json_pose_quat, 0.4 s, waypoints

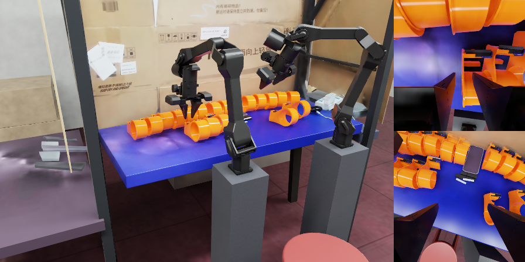R 221 -21 209, 51 14 -85, 30 -95 2, 80. L 318 286 91, -4 7 -100, 10 -99 -7, 27. Camera -813 751 573, 83 -37 -41, -41 -91 -1
{"right": {"position": [0.221, -0.021, 0.209], "rotation": [0.030, -0.950, -0.147, -0.273], "gripper": 0.080}, "left": {"position": [0.318, 0.286, 0.091], "rotation": [0.034, -0.998, -0.050, 0.018], "gripper": 0.027}}

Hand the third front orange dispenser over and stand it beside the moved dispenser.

{"left": {"position": [0.316, 0.288, 0.045]}}
